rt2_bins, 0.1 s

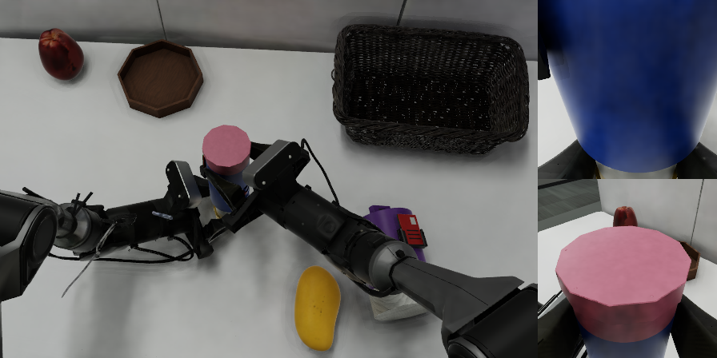R 390 65 167, 59 77 -26, 79 -62 -5, 58. L 388 69 26, 41 -82 -39, -89 -45 0, 48. Camera 16 -16 951, 41 3 -91, 7 -100 0

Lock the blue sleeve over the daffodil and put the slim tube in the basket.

0 128 128 128 128 128 129 134 128 128 128 128 128 128 161
